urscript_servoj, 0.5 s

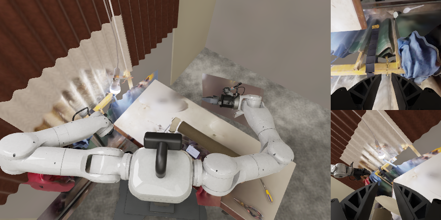R joints -37 -21 21 -77 88 31 69, 435 -199 329, 15 98 -14, 65 -20 -73, 27. L joints 78 21 -53 -144 34 26 -68, 278 413 247, 34 46 -82, -81 59 0, 27. Camera -153 -18 1274, 47 3 -88, 8 -100 1
servoj([-0.6469, -0.3591, 0.3725, -1.3484, 1.5374, 0.5432, 1.2044]) # right
rq_move(179) # right
servoj([1.3556, 0.3741, -0.9284, -2.5204, 0.5883, 0.4463, -1.1932]) # left
rq_move(178) # left

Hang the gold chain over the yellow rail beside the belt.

halt
